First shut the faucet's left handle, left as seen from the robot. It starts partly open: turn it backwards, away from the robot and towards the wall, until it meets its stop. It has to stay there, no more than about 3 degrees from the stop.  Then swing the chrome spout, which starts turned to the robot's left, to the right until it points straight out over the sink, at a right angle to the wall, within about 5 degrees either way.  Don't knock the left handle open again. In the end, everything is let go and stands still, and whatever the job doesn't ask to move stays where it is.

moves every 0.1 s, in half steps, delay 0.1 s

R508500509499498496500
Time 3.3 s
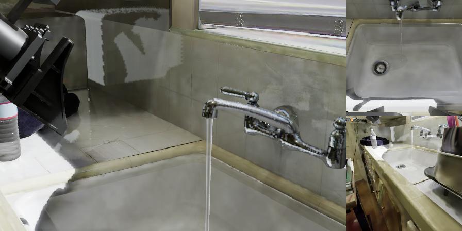C517 R459551405563567539554498416074

R516502516500496493500
R536508538497492485492
R550518558494486480492
R568536577486484473492
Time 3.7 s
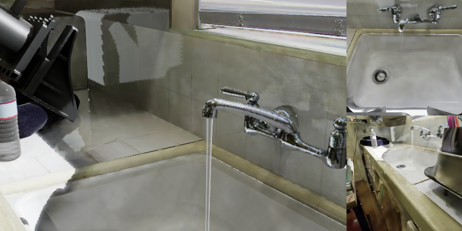C517 R464547410568559543556497417066

R580548583481484469495
R583556584477486467489
R581566582473488468495
R584566583470490465490
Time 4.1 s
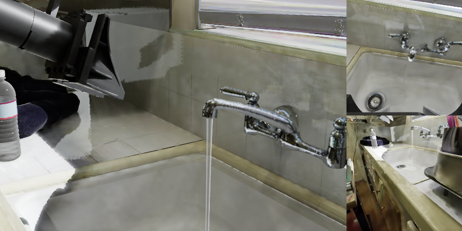C517 R478547427576541551561483423052

R587560583471490462500
R591548585471492459489
R593538589472494456500
R593536591474496455490
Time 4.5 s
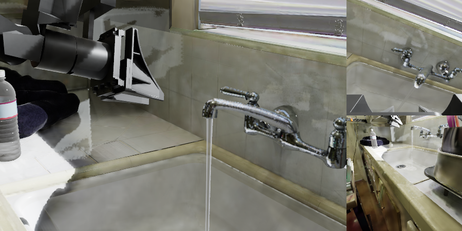C517 R494552444581526553559463428037

R591542593472496456500
R588548588471500459490
R585548584471502459500
R569546571476502466493
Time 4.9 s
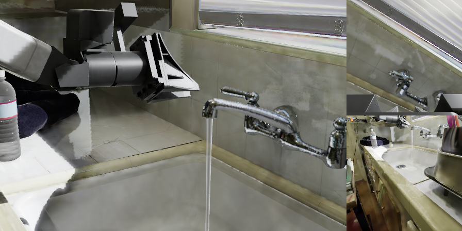C517 R510553461583506555548444433024

R558544559477504470500
R540540540481504479500
R527538528484504487500
R513538515487504495500
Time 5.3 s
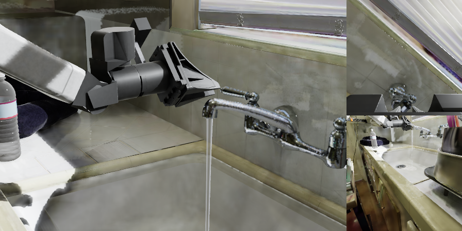C517 R519554470584496555538433436020

R507538510490504500500
R503540508491502501500
R501546509492502503500
R500548507491502504500
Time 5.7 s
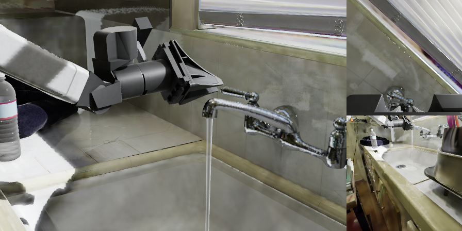C517 R520553471584494554535431437020

R500550507491502504500
R500544507493502505500
R501530502
R502510499
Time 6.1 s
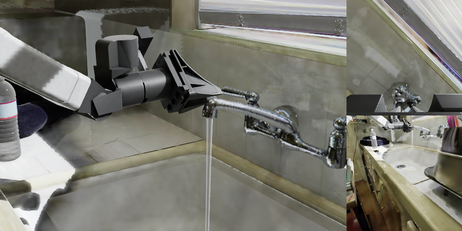C517 R520559472584497554536429439020

R501496497
R501494497
R502494499
R500494500
R500494500
R500496500
R500494500
R500496500
R500496500
R500494500
R509496506
R519498514
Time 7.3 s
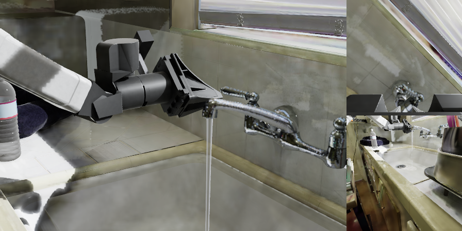C517 R520559472584497554536429439020

R530506523
R535528527
R535542527493498505500
R532542524493498505500
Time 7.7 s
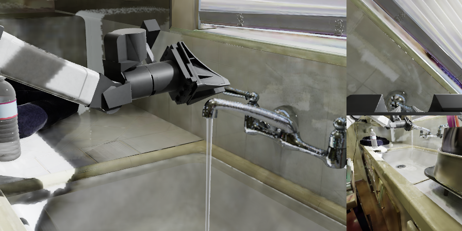C517 R524554476584494554534430438020

R526542521493498505500
R523542516493498505500
R521542512495498506500
R521542510495498506500
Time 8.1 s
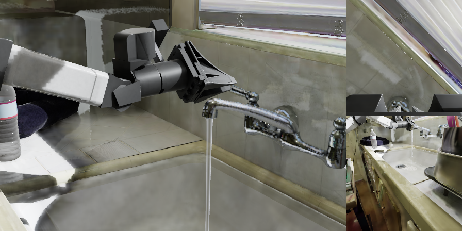C517 R528554480584494553534430438020

R516542506495498506500
R512542504496496505500
R499542496497494502500
R489542488497494502500
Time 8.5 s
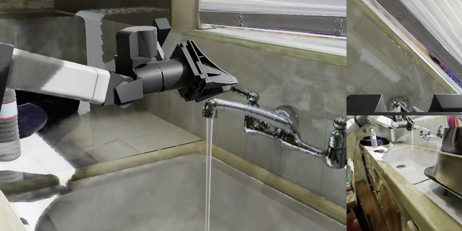C517 R528554480586495551533430437020

R461544471498492508500
R435530455502492513500
R415480447525494519516
R406438449546494524516
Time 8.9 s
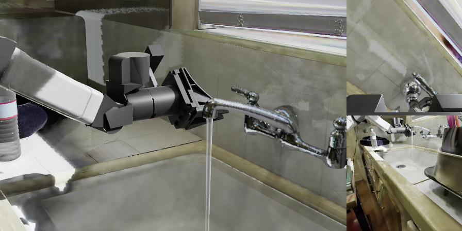C517 R522569475585502552538430440025

R401426449561496531520
R394442452565494538513
R401470452565496540519
R411490450561496543510
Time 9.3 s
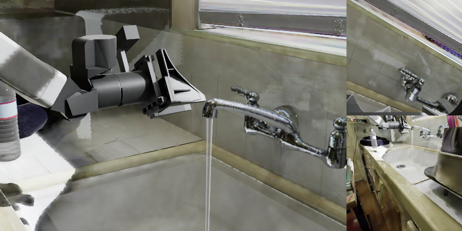C517 R508560466585500553547453425055

R448498436553498538512
R479496424550498533505
R512488419543498526507
R532488412536498521500
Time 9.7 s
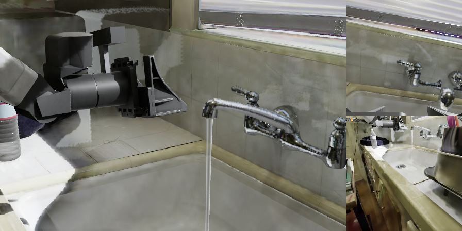C517 R501560457585502553552482417070

R523488435527494515500
R506492459520490511500
R490490485512488506500
R482488495508490504500
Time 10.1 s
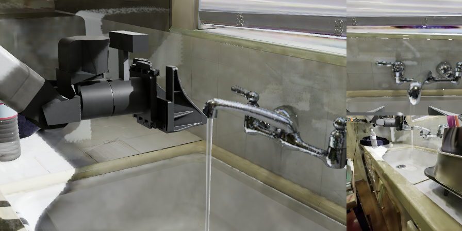C517 R507560446586503551551496414072

R482486495507492503500
R484488491506494501500
R486488490506496501500
R486488490
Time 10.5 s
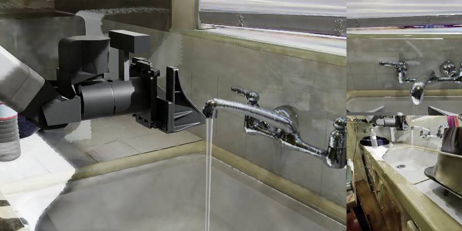C517 R507560447585503553553498415072

R492488491
R495490493
R498500494
R499506498
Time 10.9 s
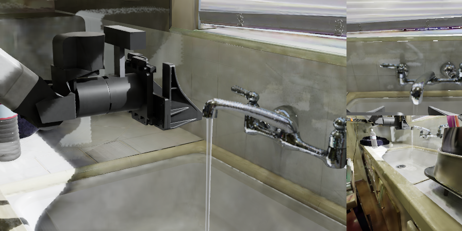C517 R505558446584501554554500416072

R499506498
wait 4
R514500500
R527500501
R553498502
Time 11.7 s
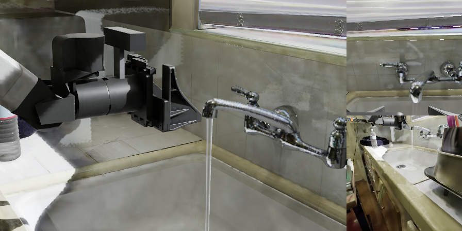C517 R505558445584502554554500416072

R575498506
R584510505
R576528501495498503500
R556534490495498506500
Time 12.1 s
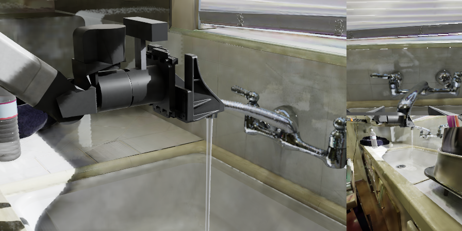C517 R516554444585498553553501415072

R539530483496498505500
R529524475
R528524466
R530524452
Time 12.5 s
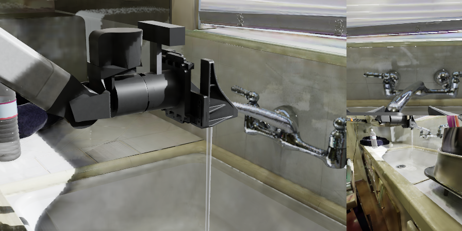C517 R519555441583500556556501417072

R532524441497506502500
R537524430495510503500
R540524421495514503500
R541524418494518502500
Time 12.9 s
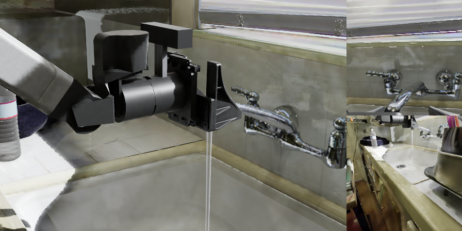C517 R520555439579499561561502421073

R544524416494520502500
R542524424494522502500
R539524434492524503500
R536524443492524503500
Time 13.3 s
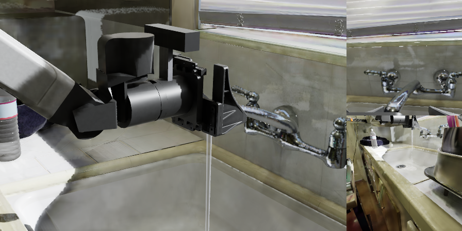C517 R521555435578499563563503422073

R534522447493524500500
R533522450493524500500
R532522448491524501500
R530522452494522502500
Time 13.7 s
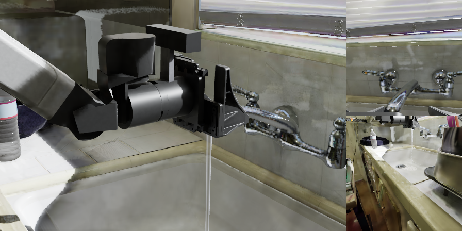C517 R522555434578499562562503422073

R527520462494520502500
R517518479497514502500
R507518495497506502500
R485516510
